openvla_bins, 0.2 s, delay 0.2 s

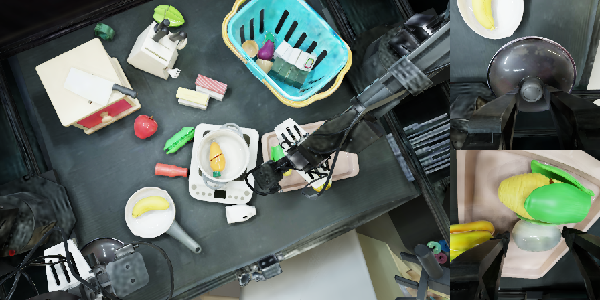R 179 5 692, 13 4 99, -53 -84 10, 60. L -228 223 521, -1 12 99, 41 91 -10, 26. Camera 714, 1 -12 -99

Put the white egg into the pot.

128 128 128 128 128 128 255 128 128 128 128 128 128 0
